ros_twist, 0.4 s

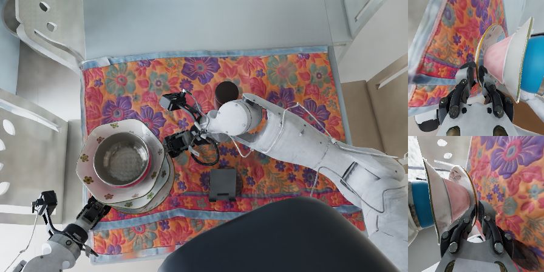R 413 18 114, 17 78 -60, 15 -63 -76, 5. L 357 212 116, 52 -60 -61, 15 -64 76, 6. Camera 195 4 1035, 22 -10 -97, -42 -91 0

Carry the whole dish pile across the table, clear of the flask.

right_twist: {linear: {x: -0.007, y: 0.019, z: -0.092}, angular: {x: -0.01, y: 0.02, z: 0.00}}
right_gripper: {position: 0.000}
left_twist: {linear: {x: -0.008, y: 0.019, z: -0.092}, angular: {x: 0.00, y: 0.02, z: 0.00}}
left_gripper: {position: 0.000}
